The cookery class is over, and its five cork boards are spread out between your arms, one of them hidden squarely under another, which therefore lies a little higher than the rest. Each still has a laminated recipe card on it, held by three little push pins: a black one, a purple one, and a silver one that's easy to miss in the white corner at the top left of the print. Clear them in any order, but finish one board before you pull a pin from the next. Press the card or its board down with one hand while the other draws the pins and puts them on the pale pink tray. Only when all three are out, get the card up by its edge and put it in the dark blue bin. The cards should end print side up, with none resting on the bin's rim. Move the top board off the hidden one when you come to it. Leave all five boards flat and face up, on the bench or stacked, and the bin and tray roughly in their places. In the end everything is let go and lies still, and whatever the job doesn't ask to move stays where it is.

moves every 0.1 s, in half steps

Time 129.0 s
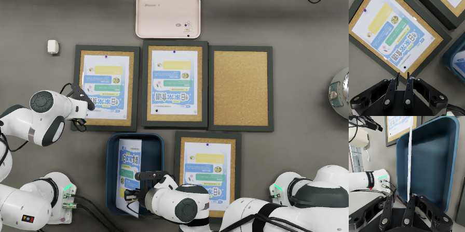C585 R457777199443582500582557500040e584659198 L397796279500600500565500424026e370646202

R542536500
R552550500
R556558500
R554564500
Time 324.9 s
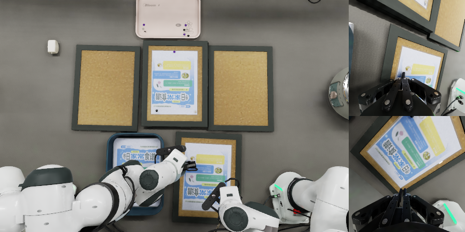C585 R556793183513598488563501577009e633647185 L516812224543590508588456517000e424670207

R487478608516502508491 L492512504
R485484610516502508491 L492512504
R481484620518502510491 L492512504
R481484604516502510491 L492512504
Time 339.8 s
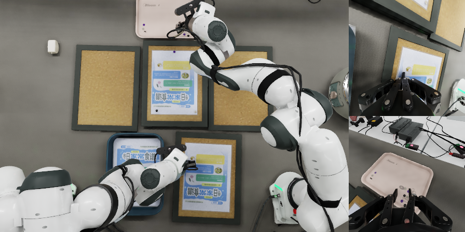C585 R509800383472584547589504546038e589703265 L515812225539592507590460516000e423669205

R557490392484540502500 L500432500496518522540
R559480402486536500500 L510432494496518518540
R567476400484538502500 L516438494494520518540
R573476398484540504500 L516448494494522522530
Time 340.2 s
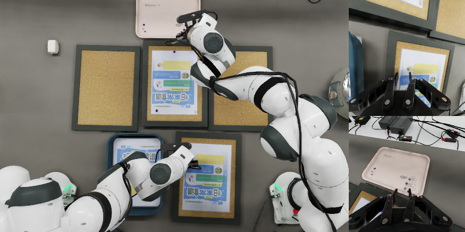C585 R512800371479587545595508530038e586693258 L513809226527596502596473507044e420666200

R566480408486536504500 L516454496494520520518
R569482402484538504500 L520458498494520520505
R571482398484542504500 L522464496494522522500
R564482410486538504500 L524470494494522518500
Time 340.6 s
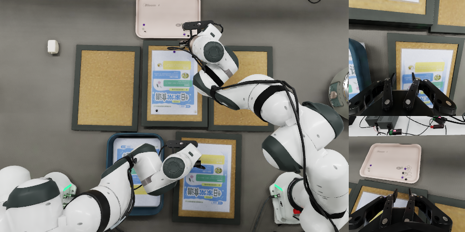C585 R517800360484589543599511513038e584685251 L512808226514599497599486498055e420666200

R567480404484540506500 L528482496496520516500
R569480398484544506500 L530496498496520516500
R566480408484540506500 L528500500496518512500
R571480402484540504500 L530502502498516508500
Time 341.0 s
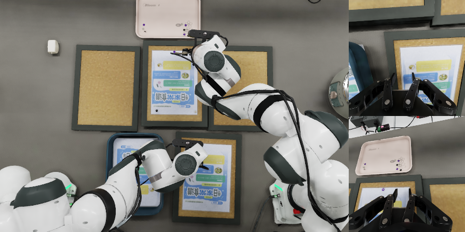C585 R521801349489591540599514496038e583678244 L512811225504600494600495492055e423669200

R573480396482542506500 L530502504498512502500
R569480406482540504500 L528494502498510500500
R571478400482542506500 L526484500498508498500
R571478396480544506500 L524480500498506496500
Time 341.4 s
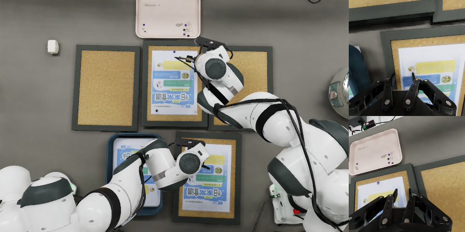C585 R526801338493593535596515478038e584673238 L513813225502600494599497490055e426671201

R567480406482540506500 L524480500498506496500
R567480400482540506500 L524480500498506496500
R569480396482544506500 L524480500498506496500
R565480404484540506500 L522482500
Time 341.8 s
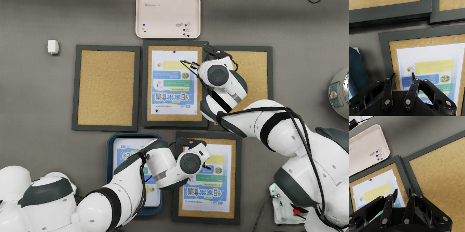C585 R531800328497595530591515461038e586668233 L514813226503600494599496487055e426671201

R565480398482542508500 L516482498
R565480392480544508500 L508486496
R563482402482540508500 L502490496
R563480396482540508500 L498494494
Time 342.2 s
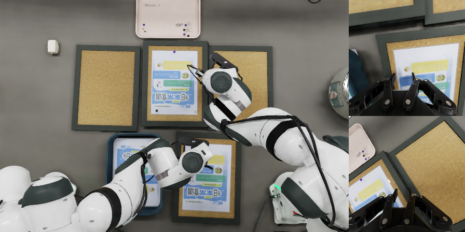C585 R536800317500597524582514445038e589663228 L516811226504600493599496487055e426671201

R565482390480544510500 L496496494
R561482400482540510500 L496496494
R561482394480542510500 L496496496
R563482390480544510500 L496496496
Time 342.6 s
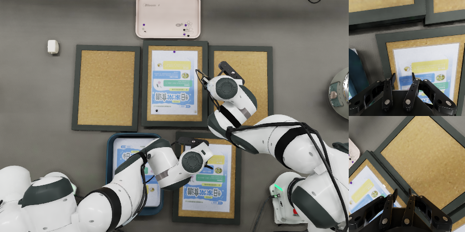C585 R541800306501598518571512431038e593659224 L516811226504600493599495487055e426671201

R557484398482540508500 L496496496
R557484392480540510500 L496496498
R559484386480544510500 L496496498
R555484396480540510500 L496496500
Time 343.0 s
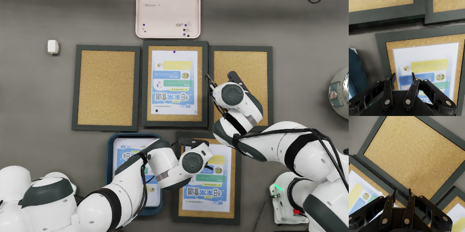C585 R546800295502599512558509419038e598655220 L516811226504600493599495487055e426671200

R557484390480542512500 L496498500
R557484384478544512500 L496498500
R553486394480538512500 L496498498
R553488388480540512500 L496498498
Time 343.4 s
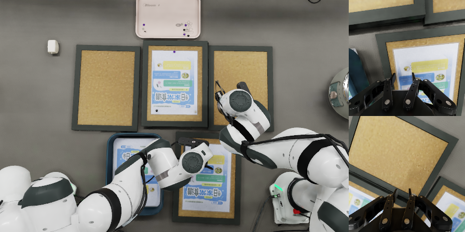C585 R551800285501600506543505410038e604652217 L516811226504600493599495487055e426671200

R553490382478544512500 L496498498
R547490394480540510500 L496498498
R549494388478542510500
R549496382478546510500
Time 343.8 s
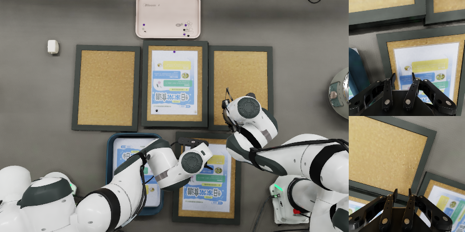C585 R556800274499600500526500403038e610650214 L516810226504600493599495487055e426671200

R543498394480540510500
R541508398480538508500
R535516406482536508500
R530520414484534506500
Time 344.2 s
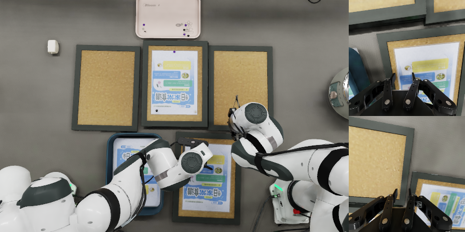C585 R561803264498600493510493401038e614648213 L516810225504600493599495487055e425671200

R522526430488528506500
R516526442490524506500
R514528454492518504500
R516530464494514502500
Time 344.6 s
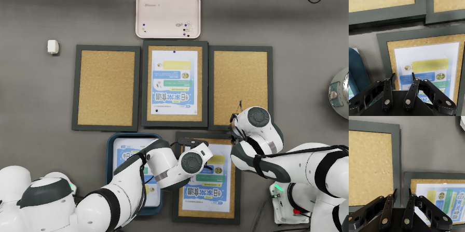C585 R562806258496599489500489401038e613649212 L516810225504600493599495487055e425671200

R518528472496510502500
R518528478498508502500
R518528480
R516528480
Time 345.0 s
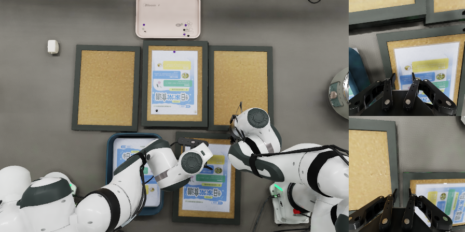C585 R562809257496599489498489401038e610649213 L516810225504600493599495487055e425671200

R516528480
R516522482
R516516484
R516510486
